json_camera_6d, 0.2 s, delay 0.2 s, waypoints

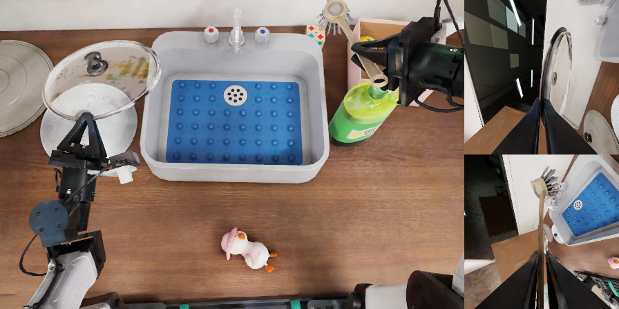R 187 -150 564, -67 -36 66, 24 73 64, 13. L -256 -62 684, 11 -99 11, 6 12 99, 6. Camera 894, 1 -36 -93
{"right": {"position": [0.187, -0.150, 0.564], "rotation": [0.708, -0.581, 0.402, 0.238, 0.732, 0.639], "gripper": 0.013}, "left": {"position": [-0.256, -0.062, 0.684], "rotation": [0.992, 0.106, -0.074, 0.061, 0.116, 0.991], "gripper": 0.006}}

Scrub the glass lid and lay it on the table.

{"right": {"position": [0.297, -0.106, 0.623], "rotation": [0.588, -0.808, -0.039, 0.623, 0.422, 0.658], "gripper": 0.000}, "left": {"position": [-0.386, -0.003, 0.725], "rotation": [0.916, -0.388, 0.107, 0.006, 0.281, 0.960], "gripper": 0.000}}
